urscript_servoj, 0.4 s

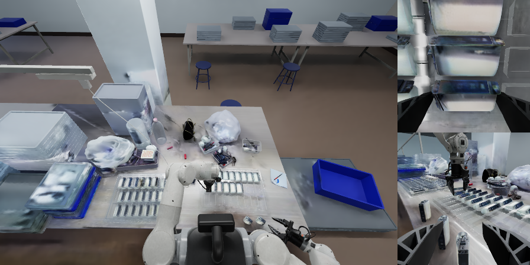R joints 17 37 -60 -80 74 -46 82, 147 -388 124, 60 78 -16, 79 -61 -3, 50. L joints 165 100 -119 -76 -90 31 -26, 410 -9 37, 0 1 -100, -100 3 0, 73. Camera -46 59 1202, 64 0 -76, 1 -100 0
servoj([0.3010, 0.6496, -1.0435, -1.3945, 1.2863, -0.8049, 1.4283]) # right
rq_move(94) # right
servoj([2.8802, 1.7400, -2.0825, -1.3189, -1.5681, 0.5348, -0.4518]) # left
rq_move(20) # left

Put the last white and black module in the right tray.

servoj([2.8840, 1.7399, -2.0798, -1.3160, -1.5685, 0.5282, -0.4504]) # left
rq_move(0) # left
